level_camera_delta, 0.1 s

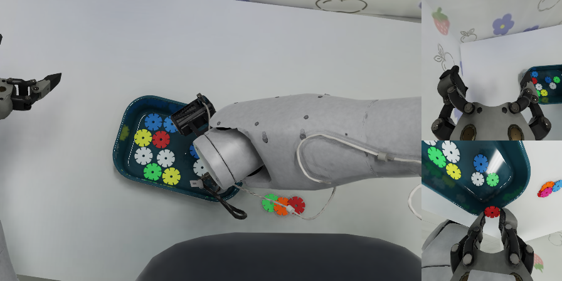R 41 915 129, 1 100 2, 83 -2 56, 30. L -304 802 286, 25 57 78, 95 2 -32, 121. Camera 1020, 0 98 19, 100 0 0

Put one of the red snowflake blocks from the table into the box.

R469500519500509501489
